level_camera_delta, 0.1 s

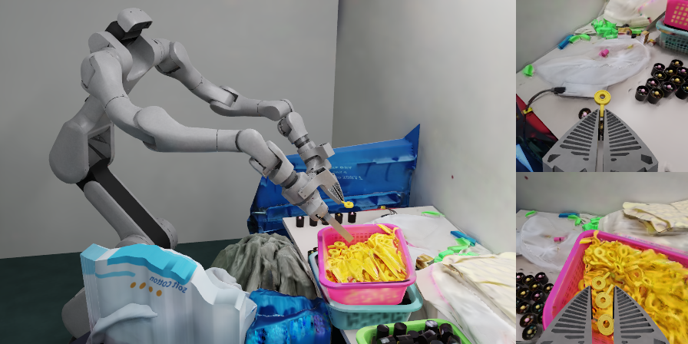R 254 736 1486, 68 73 9, 21 -8 -97, 37. L 300 811 1923, 53 75 -39, -68 11 -72, 6. Camera 907, 0 34 94, 100 0 0

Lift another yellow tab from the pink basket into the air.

R504508497502502500499 L500510501497491504494
